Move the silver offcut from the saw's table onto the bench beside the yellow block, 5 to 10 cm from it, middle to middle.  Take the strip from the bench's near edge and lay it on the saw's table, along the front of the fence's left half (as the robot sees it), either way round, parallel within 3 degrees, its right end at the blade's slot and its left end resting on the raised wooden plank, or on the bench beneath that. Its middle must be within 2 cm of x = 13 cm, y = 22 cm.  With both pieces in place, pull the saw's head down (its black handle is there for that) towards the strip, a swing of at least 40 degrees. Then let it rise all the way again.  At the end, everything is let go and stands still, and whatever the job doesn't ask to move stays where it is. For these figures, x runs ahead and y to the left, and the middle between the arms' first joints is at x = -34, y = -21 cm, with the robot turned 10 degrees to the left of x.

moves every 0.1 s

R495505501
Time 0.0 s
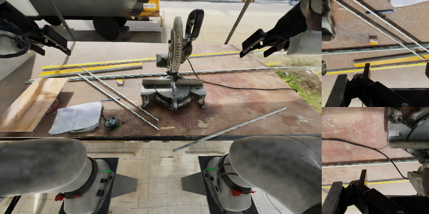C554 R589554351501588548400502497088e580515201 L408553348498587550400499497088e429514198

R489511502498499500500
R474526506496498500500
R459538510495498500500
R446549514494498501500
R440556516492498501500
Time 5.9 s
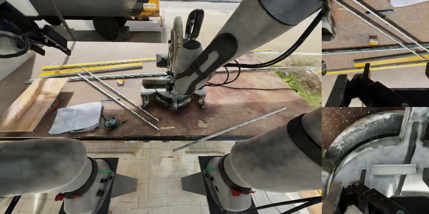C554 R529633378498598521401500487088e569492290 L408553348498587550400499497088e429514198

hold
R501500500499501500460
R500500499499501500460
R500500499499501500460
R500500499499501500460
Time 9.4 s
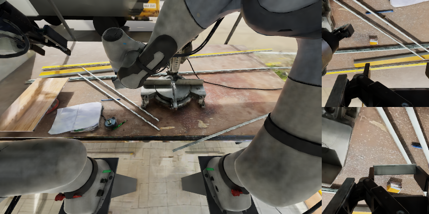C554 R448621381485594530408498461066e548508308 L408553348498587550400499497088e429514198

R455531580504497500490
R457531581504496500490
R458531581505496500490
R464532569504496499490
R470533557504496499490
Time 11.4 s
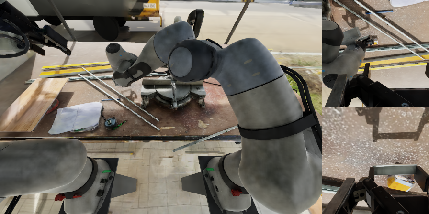C554 R431644413484593533410500457066e532545326 L408553348498587550400499497088e429514198

hold
hold
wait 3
R501504500
R501508500
R501516500
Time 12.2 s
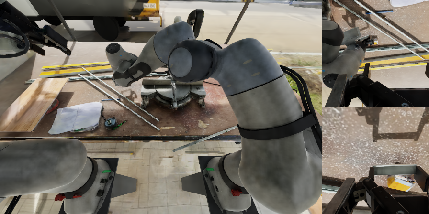C554 R431644413484593534410500457066e532546326 L408553348498587550400499497088e429514198

R500522499
R499523499
R499521500
R498515501
R498509502
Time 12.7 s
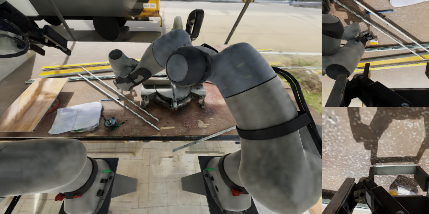C554 R431652413484593533410500456066e531549326 L408553348498587550400499497088e429514198

R498504502
R498501502
R499500502
hold
hold
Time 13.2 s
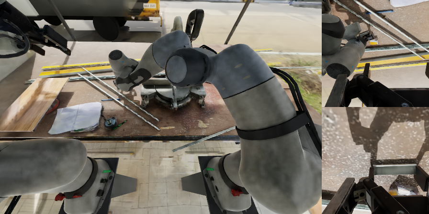C554 R431652413484593533410500456066e530550327 L408553348498587550400499497088e429514198

hold
hold
hold
R500499500500501500515
R500497500500501500515
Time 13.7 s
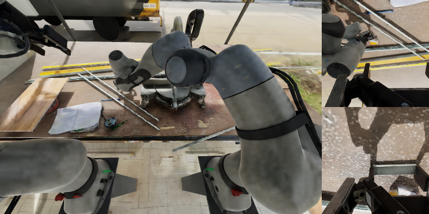C554 R431653413484593534410500457068e530551326 L408553348498587550400499497088e429514198

R500494500500501500515
R501492499500500499510
R501489499
R502485498
R503479497
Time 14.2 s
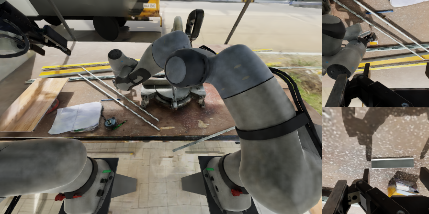C554 R429651414483592535410499457081e530550326 L408553348498587550400499497088e429514198

R505473496
R506466493
R507462489498500498500
R512455476496501498460
R518449463495501498460
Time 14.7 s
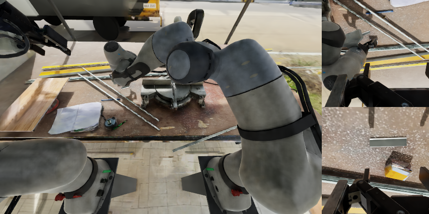C554 R428638415482591538409499457071e531543324 L408553348498587550400499497088e429514198

R531454442493503498460
R545460425491505498477
R557467412490507498493
R563471405490507499500
R569475406490508500500
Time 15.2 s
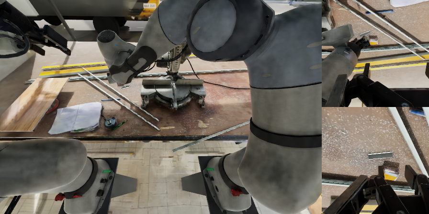C554 R436625394483593533407496464039e539520316 L408553348498587550400499497088e429514198

R574477409491509500500
R580481417490511501500
R584483424490513501500
R590487433489515502500
R594490440489517502500
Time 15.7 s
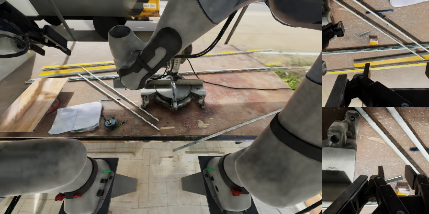C554 R457618370483596523403487480039e553500299 L408553348498587550400499497088e429514198

R600494448488518503500
R604497455488519503500
R607498460489519502500
R607499462489520502500
R606500462489520502500
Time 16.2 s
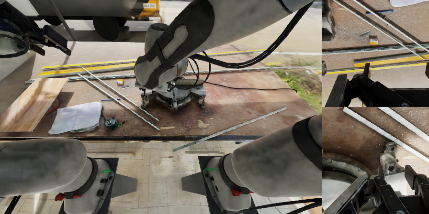C554 R488617358480598510403479509039e564490278 L408553348498587550400499497088e429514198

R606501462489520502500
R605503462488520502500
R602504462488520503500
R599506462488519504500
R597508462488519505500
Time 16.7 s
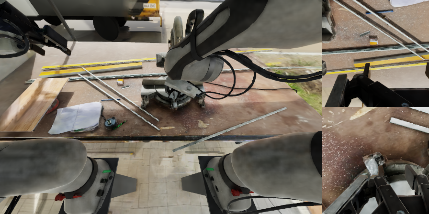C554 R523619350478598500410480538039e571487261 L408553348498587550400499497088e429514198

R594511462488518506500
R591513462488518506500
R587515463488518507500
R585517464488518507500
R583520465489517507500
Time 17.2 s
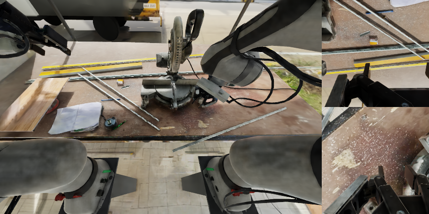C554 R557624343471595492424482563039e576487256 L408553348498587550400499497088e429514198

R582522466489516507500
R580525466488515507500
R579528468487515507500
R577529470487515507500
R576529473487515508500
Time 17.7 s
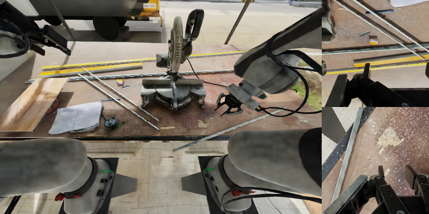C554 R590631335464593489442487581039e581487264 L408553348498587550400499497088e429514198

R575529476487514508500
R574528477487514509500
R566526479488512509500
R559524480489511508500
R546520483491508508500
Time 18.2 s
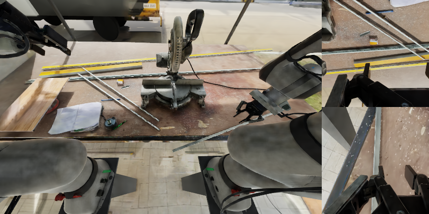C554 R619640329456589485461496592039e593491282 L408553348498587550400499497088e429514198

R535516485492507507500
R521511488495504507500
R511506490497502506500
R500502492499501506500
R494499492500500505500
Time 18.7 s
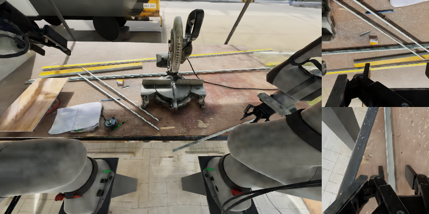C554 R630645327454587482467502594039e600496292 L408553348498587550400499497088e429514198

R490497493500499505500
R489497492501499505500
R489497492501499505500
R489497492501499505500
R491498493501500504500
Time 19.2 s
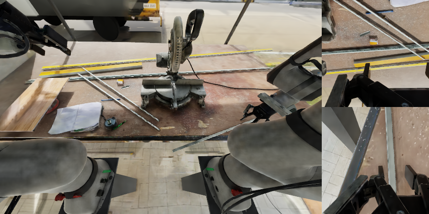C554 R629644326452585481466502594039e600496292 L408553348498587550400499497088e429514198

R493498495501500503500
R494499497
R495499499
R496499501
R497499503
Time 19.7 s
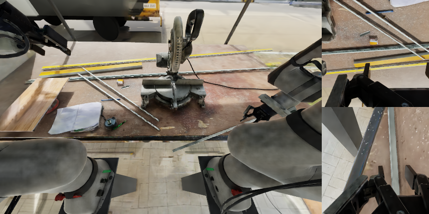C554 R628644325450584481465501594039e600496292 L408553348498587550400499497088e429514198

R498498503
R498498502
R499498502
R499498501
hold
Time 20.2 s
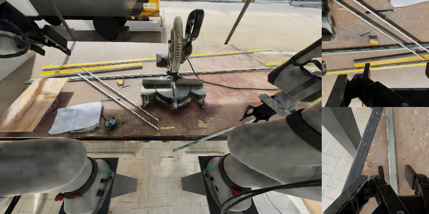C554 R628644325450584481466500594039e600496292 L408553348498587550400499497088e429514198

hold
hold
hold
hold
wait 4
R497507501500500499492
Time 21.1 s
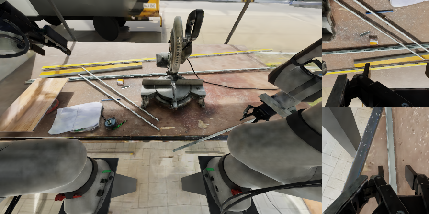C554 R627644325450584482466500594039e600495291 L408553348498587550400499497088e429514198

R494512502500500499492
R494512501500500500493
R493514500
R495515499
R496516498
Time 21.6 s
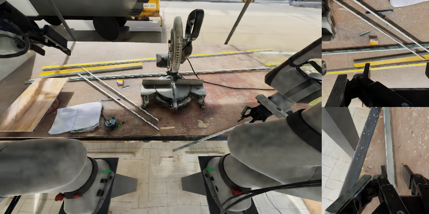C554 R625646326450585483467499594031e599495291 L408553348498587550400499497088e429514198

R498515498
R498515499
R498516499
R498515499
R498515499
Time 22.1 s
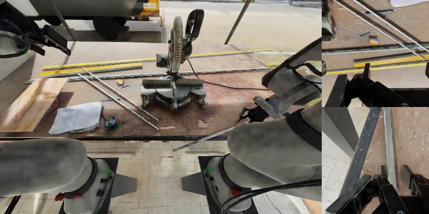C554 R623649325450585483467500594031e600496293 L408553348498587550400499497088e429514198

R499514499
R500513499
R500511499
R501510500
R501509500
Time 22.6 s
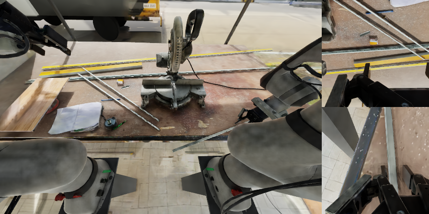C554 R622650325450585483467500594031e600497294 L408553348498587550400499497088e429514198

R501509500
R501509500
R501508500
R501506501
R502503502
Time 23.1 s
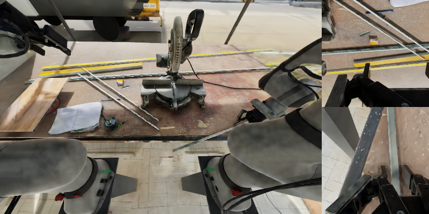C554 R622652324450584482466500594031e601497295 L408553348498587550400499497088e429514198

R502500503
R502500503
R501499503
R501499502
hold
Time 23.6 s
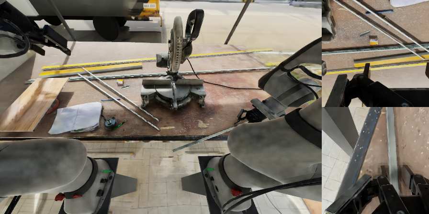C554 R623652325450585482466500594031e601498296 L408553348498587550400499497088e429514198

hold
hold
hold
R500499499499501500468
R500499499499501500468
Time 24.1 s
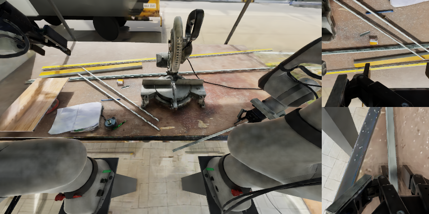C554 R623652325450585482465499594022e601498296 L408553348498587550400499497088e429514198

R500500499499500500469
R499500497499500500486
R499500497499500500487
R499500497499500500487
R499500497499500500487
R499500497
R499500497
R499500498
R499500498
R499493498
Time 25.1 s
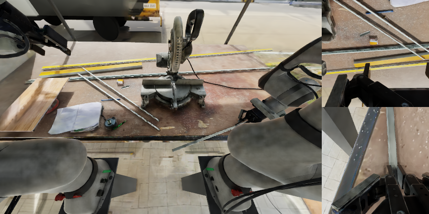C554 R623652325450585482466500594012e601497295 L408553348498587550400499497088e429514198

R498485498
R497464498
R495444500
R494424503
R493413505504501498490
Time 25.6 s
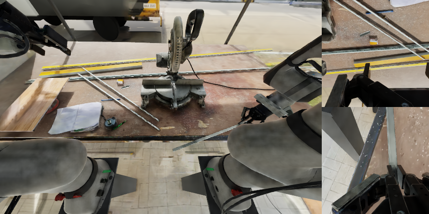C554 R622641324449583478465503594012e597494288 L408553348498587550400499497088e429514198

R484415505505501498490
R476423504505502498490
R460440504504502498490
R448455504503503498490
R432471507502503497490
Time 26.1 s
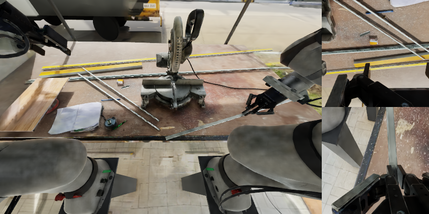C554 R611618326448583481469502595012e586488266 L408553348498587550400499497088e429514198

R421481510503504497490
R413487513504506498490
R412490515505507497490
R413492516505507497490
R415492516505508497490
